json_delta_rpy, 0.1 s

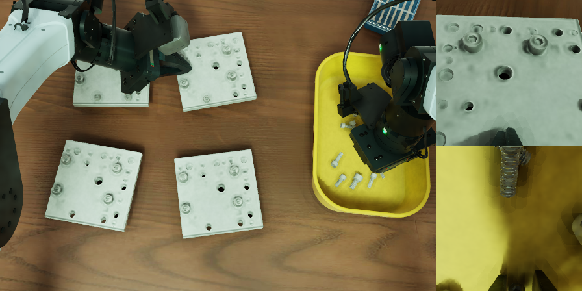R 344 -253 17, -15 -5 -99, 41 -91 -1, 13. L 478 48 48, 6 -79 -61, -99 -13 6, 0. Camera 142 4 712, 30 -2 -95, 0 -100 2

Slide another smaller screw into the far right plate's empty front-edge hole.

{"right": {"position": {"x": 0.1, "y": 0.7, "z": 0.9}, "rotation": {"roll": 0.1, "pitch": 0.1, "yaw": 0.0}, "grip": 0.01}}
